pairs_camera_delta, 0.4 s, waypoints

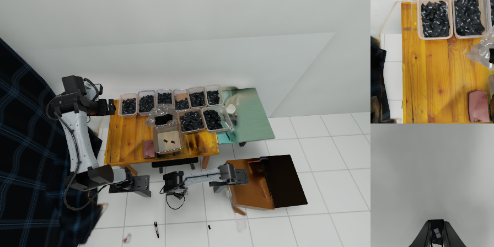R -34 536 1322, -3 45 89, 61 -70 37, 12. L -374 -66 767, -4 -2 100, 100 -7 4, 98. Camera 1428, -2 -49 -87

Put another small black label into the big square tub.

R: position x=-6 y=-19 z=-34 rotation rx=-0.4 ry=+0.9 rz=-0.9 grip=-6 | L: position x=+0 y=+0 z=+0
